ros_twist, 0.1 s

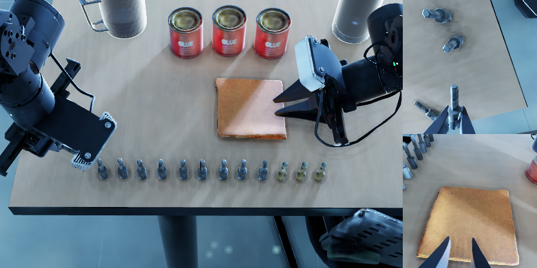R 456 -116 26, -4 87 -49, 100 5 1, 20. L 360 205 61, 8 -6 -100, -89 44 -10, 12. Camera -6 -11 698, 52 2 -86, 3 -100 0

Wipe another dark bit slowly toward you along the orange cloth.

right_twist: {linear: {x: -0.003, y: 0.004, z: -0.002}, angular: {x: 0.02, y: 0.02, z: 0.00}}
right_gripper: {position: 0.020}
left_twist: {linear: {x: 0.155, y: -0.254, z: -0.005}, angular: {x: -0.78, y: -0.34, z: 1.26}}
left_gripper: {position: 0.000}
